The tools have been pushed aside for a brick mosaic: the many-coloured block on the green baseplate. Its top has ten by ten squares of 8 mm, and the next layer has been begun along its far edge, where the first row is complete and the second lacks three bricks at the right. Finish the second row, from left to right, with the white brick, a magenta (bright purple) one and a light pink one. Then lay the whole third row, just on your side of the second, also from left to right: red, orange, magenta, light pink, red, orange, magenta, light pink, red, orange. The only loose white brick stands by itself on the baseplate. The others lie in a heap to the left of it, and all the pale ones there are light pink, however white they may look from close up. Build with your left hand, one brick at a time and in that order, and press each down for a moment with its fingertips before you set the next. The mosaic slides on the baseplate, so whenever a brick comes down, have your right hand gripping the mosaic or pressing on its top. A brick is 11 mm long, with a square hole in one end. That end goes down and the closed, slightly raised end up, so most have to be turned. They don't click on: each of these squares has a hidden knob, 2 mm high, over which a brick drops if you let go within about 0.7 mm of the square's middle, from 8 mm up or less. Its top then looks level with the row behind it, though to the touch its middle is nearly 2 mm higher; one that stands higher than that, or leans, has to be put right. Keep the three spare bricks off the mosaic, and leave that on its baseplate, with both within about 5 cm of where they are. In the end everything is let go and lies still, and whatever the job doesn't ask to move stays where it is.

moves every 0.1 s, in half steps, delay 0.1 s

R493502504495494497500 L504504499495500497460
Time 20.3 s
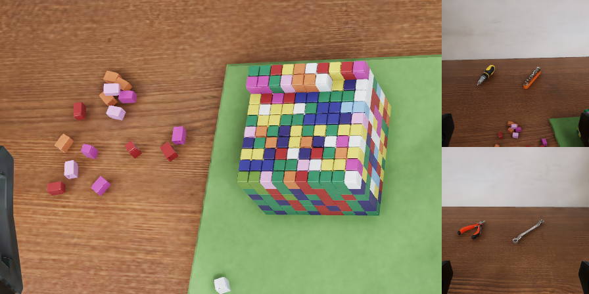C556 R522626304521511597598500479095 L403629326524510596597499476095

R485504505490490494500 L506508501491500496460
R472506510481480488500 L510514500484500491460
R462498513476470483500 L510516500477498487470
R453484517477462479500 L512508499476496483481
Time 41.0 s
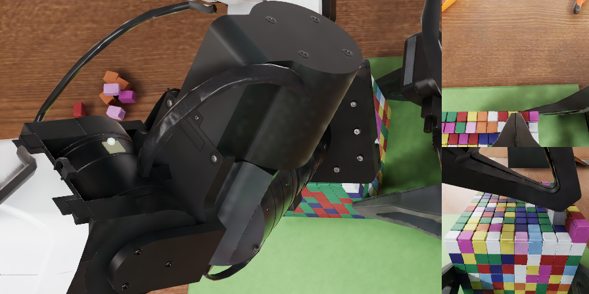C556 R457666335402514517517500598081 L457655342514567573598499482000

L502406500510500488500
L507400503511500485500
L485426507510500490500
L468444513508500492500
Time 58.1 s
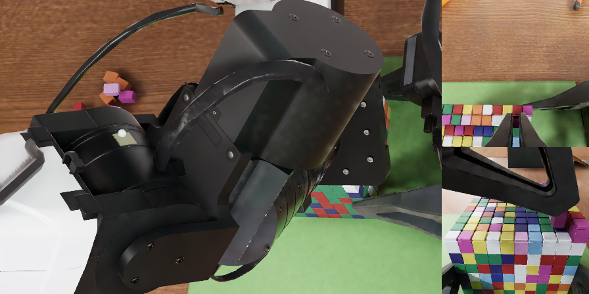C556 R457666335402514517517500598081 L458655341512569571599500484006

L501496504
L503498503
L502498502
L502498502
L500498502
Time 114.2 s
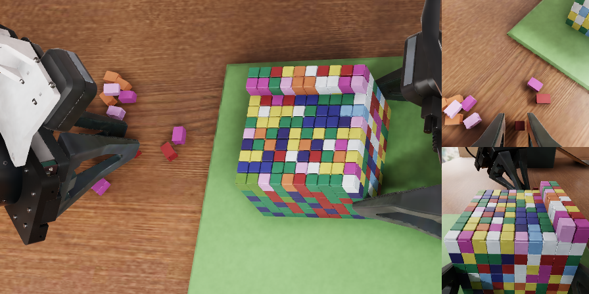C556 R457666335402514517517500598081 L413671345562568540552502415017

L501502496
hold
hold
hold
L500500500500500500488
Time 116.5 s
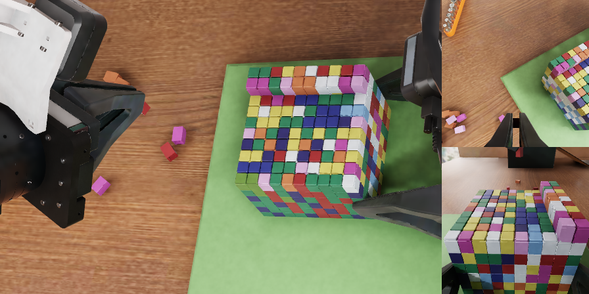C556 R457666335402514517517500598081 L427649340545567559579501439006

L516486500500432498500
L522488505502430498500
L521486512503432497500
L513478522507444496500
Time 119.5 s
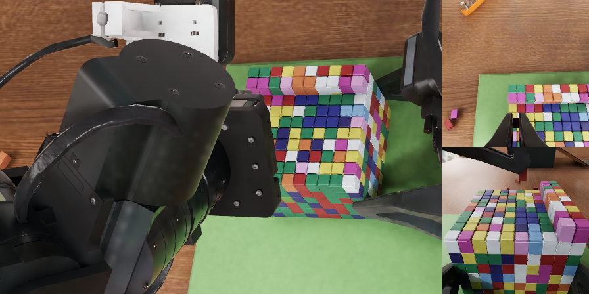C556 R457666335402514517517500598081 L443653338512567573598501482006

L498508511
L496508511498500498500
L496506509
L497504507
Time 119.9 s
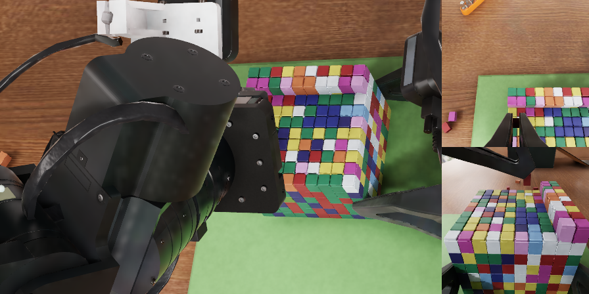C556 R457666335402514517517500598081 L443654339512567574599501483006

L499502504
hold
hold
hold
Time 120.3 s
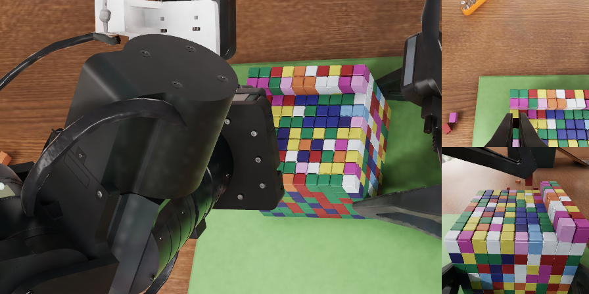C556 R457666335402514517517500598081 L442654340512567574599500484006

hold
hold
hold
hold
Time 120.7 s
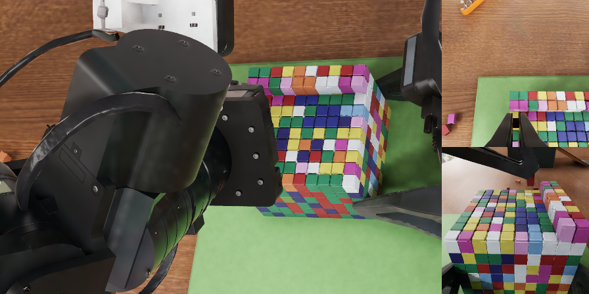C556 R457666335402514517517500598081 L443654340513567573599499483006

hold
L498502502
L499502504
L497504507
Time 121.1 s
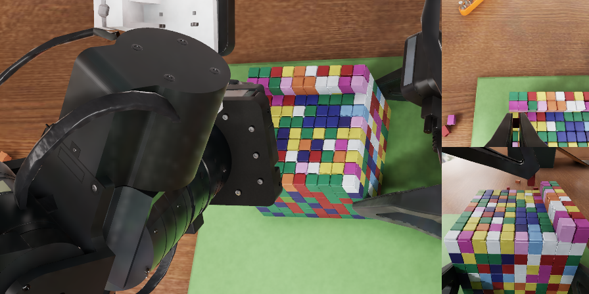C556 R457666335402514517517500598081 L443654341513567573598500483006

L499504506
L499504506
L501502506
L501502506
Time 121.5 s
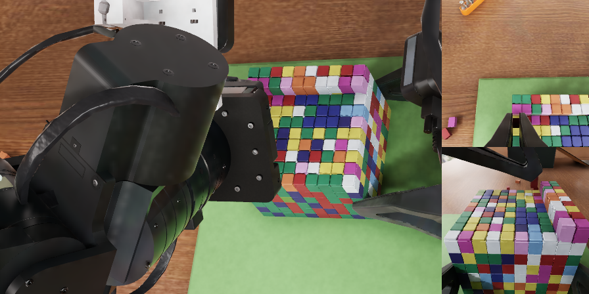C556 R457666335402514517517500598081 L442655342513567573599500483006

L501500506
L503500503
L503498503
L503498503
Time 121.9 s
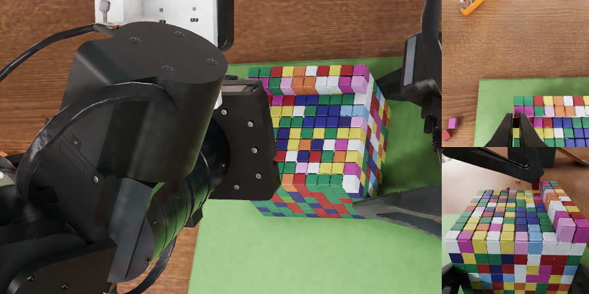C556 R457666335402514517517500598081 L442655342513567573598500483006

L503498503
L503498503
L503496503
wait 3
L500500500500500500526
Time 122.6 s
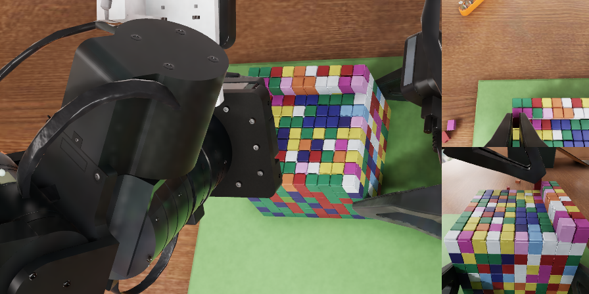C556 R457666335402514517517500598081 L442655342513567573598500483006

L500500500500500500526
L500502498500500500514
hold
hold
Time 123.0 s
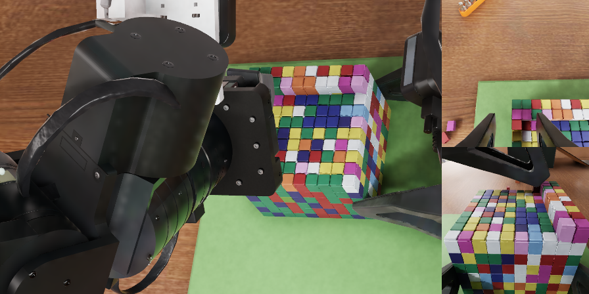C556 R457666335402514517517500598081 L442655342513567573598500483031

hold
hold
hold
L498502498
hold
L498502498
hold
L498502498
L498504498
hold
hold
L498502498
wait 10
L500500498498500500469
L500498498498500500469
L502498498500500500490
L506496499
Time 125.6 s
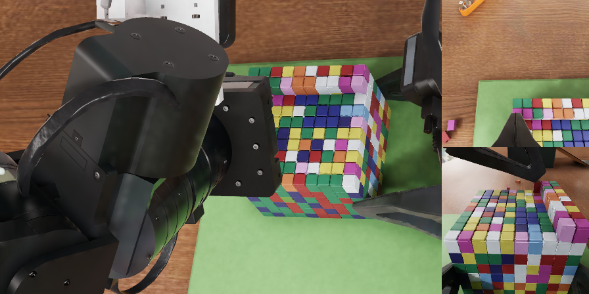C556 R457666335402514517517500598081 L442655342513567573598500483000

L507496496
L509496496
L507500496
L506502499
L503508495498500500500
L500514492497502503500
L500514492
L502514491
L504514491
L504514491
L502512491
L502512491
L502512491
L500512492
L501512494
L504468499505500495500
L509426504511500487500
L505412503511500487500
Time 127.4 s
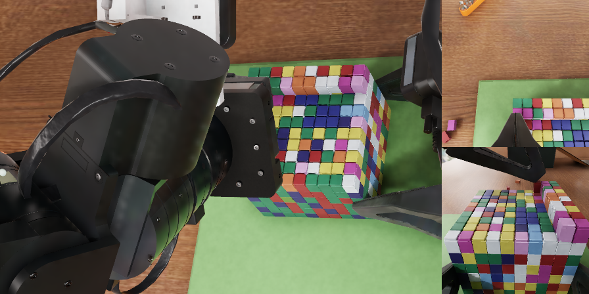C556 R457666335402514517517500598081 L441655341512568572598501483000

L504400507511498485500
L495420513502502489500
L486434521494504493500
L467448528483510496500
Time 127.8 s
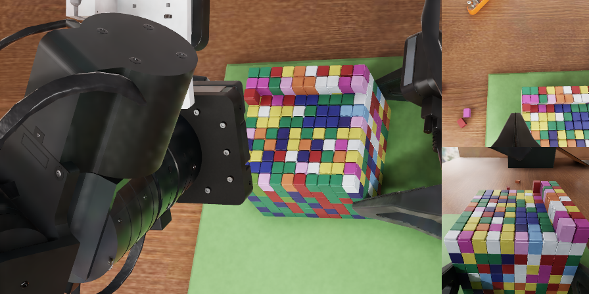C556 R457666335402514517517500598081 L439651339512571569598502482000

L454454531475514499500
L452456533473520498500
L456456532473524498500
L454456533471528498500
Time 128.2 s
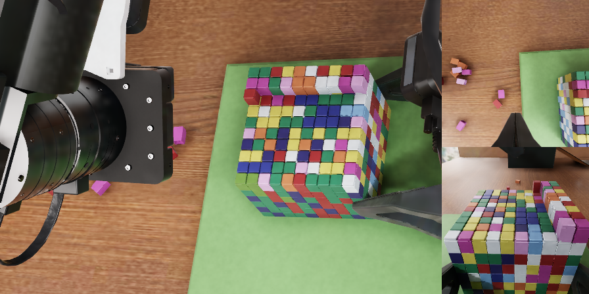C556 R457666335402514517517500598081 L426652340507586551598504479000

L448462534471530500500
L449464538474530502500
L449466538476530503500
L448472540477530505500
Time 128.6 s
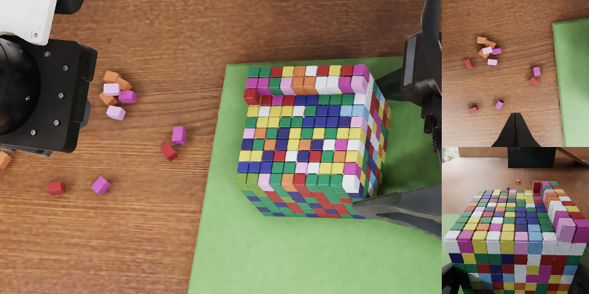C556 R457666335402514517517500598081 L412652341506597523595502468000

L444478541477528507500
L442486542479526509500
L442494542480526511500
L441504540481526515500
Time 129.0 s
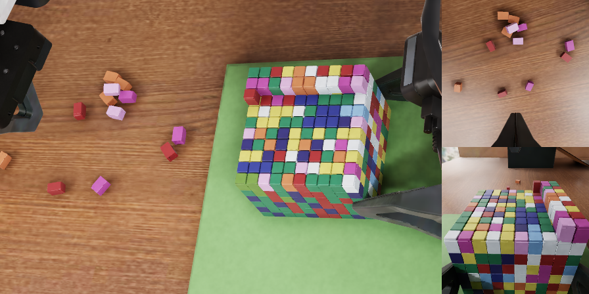C556 R457666335402514517517500598081 L403653343502600503591500459000

L439514540479524517500
L439520538482522518500
L443518539486520520500
L449512536492516518500
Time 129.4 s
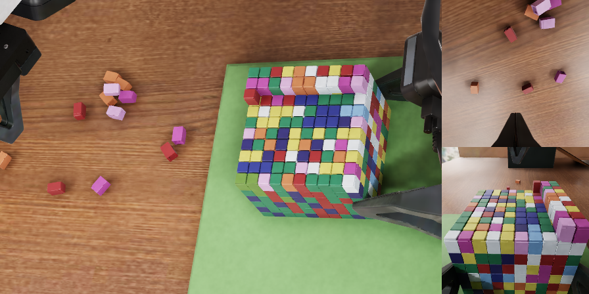C556 R457666335402514517517500598081 L394661344493598481586496449000

L463496535499512515500
L466494532503508512500
L470494531502506510500
L470498529502506510500
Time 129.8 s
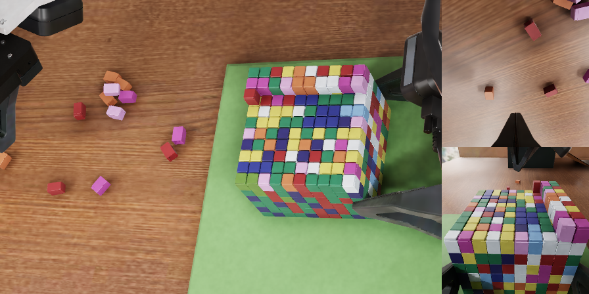C556 R457666335402514517517500598081 L390665346487596476583497444000

L472498529502504510500
L476492528504504509500
L480492529506502507500
L482492529507500505500
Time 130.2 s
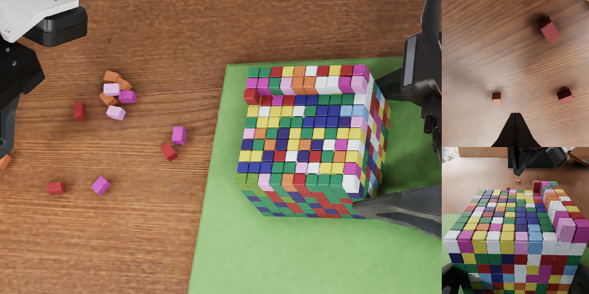C556 R457666335402514517517500598081 L388667346483595473581498442000

L484496528509500504500
L484492528509500504500
L485488526509500504500
L487486525511498504500
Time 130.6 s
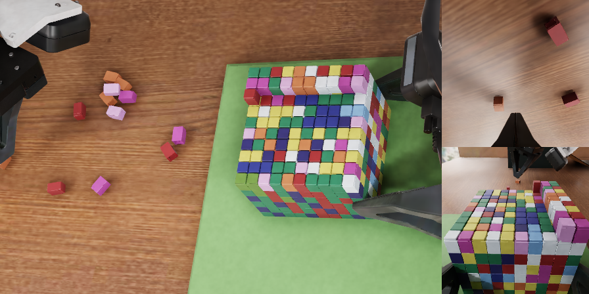C556 R457666335402514517517500598081 L388669346482594472581497441000

L488484527511498502500
L487484525511498502500
L487484525509498502500
L491484525509500502500
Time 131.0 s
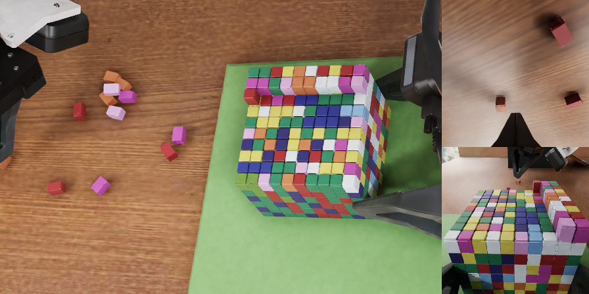C556 R457666335402514517517500598081 L387669346482594472581498442000

L494488520509500502500
L498494509
L499494504
L500494502
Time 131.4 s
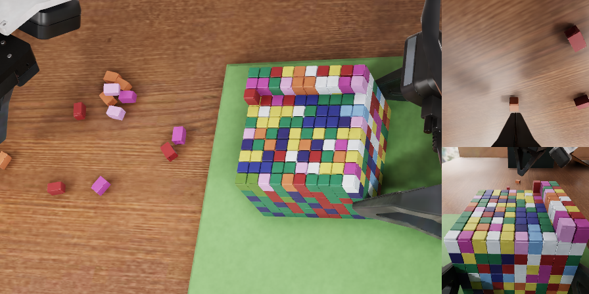C556 R457666335402514517517500598081 L386668348481595475581501442000

L500494502
L500494502
L500494502
L500496502
L500496502
L500494502
L500496500
L500496500
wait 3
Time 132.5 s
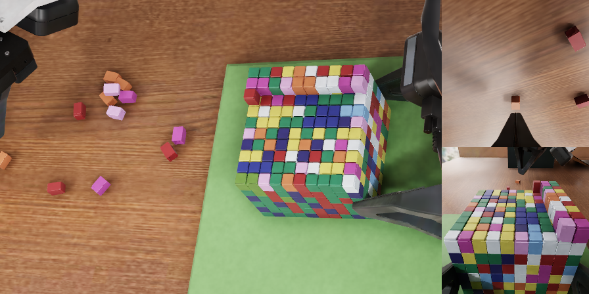C556 R457666335402514517517500598081 L386667349481595476581501442000

hold
L500506498498498500518
L500510500498498500518
L500514498498498500512
L500516498
L499522496
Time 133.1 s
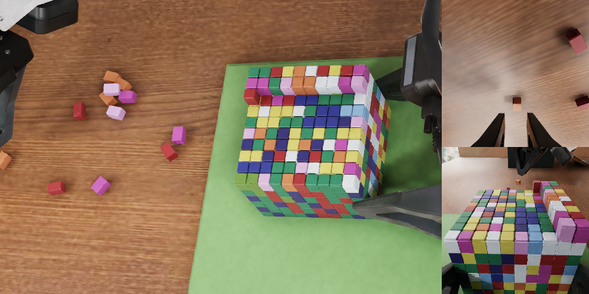C556 R457666335402514517517500598081 L386667350481596477581502442017

L499526494494498499500
L498528490492498500500
L499532488492498500500
L500534490492498500500
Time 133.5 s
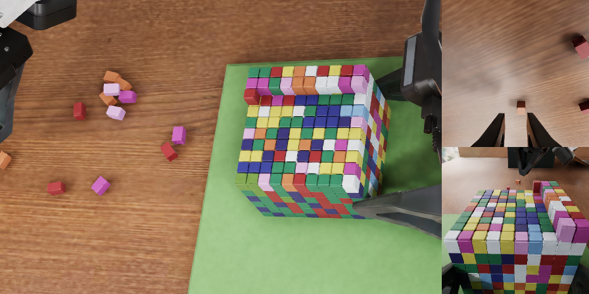C556 R457666335402514517517500598081 L386667351482596479582503442017

L501534485490498500500
L500536482488498501500
L500536482488498501500
L500536482486498501500
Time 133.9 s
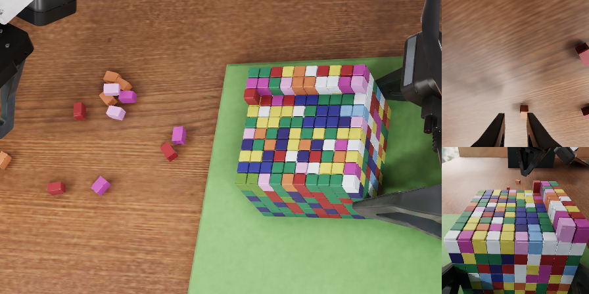C556 R457666335402514517517500598081 L386668352482596481582504442017

L500534480486498501500
L500534480488498501500
L500530482488498501500
L500530482488498501500
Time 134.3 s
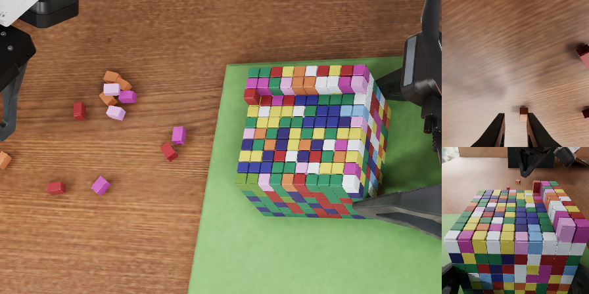C556 R457666335402514517517500598081 L386669352482596480582503442017

L500526484490498500500
L501516487494498499500
L500506492
L501502496
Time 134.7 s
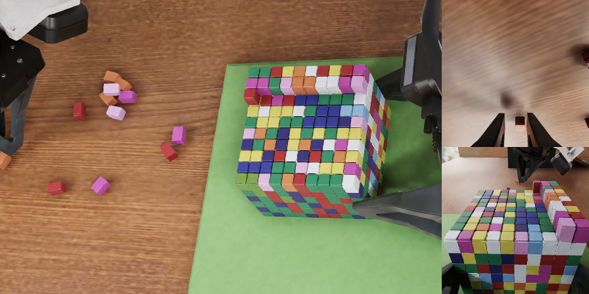C556 R457666335402514517517500598081 L386672350481595476582501442017

L502502498
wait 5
L503500497
L505502497500502500500
L505500497
L506498501
L507498503
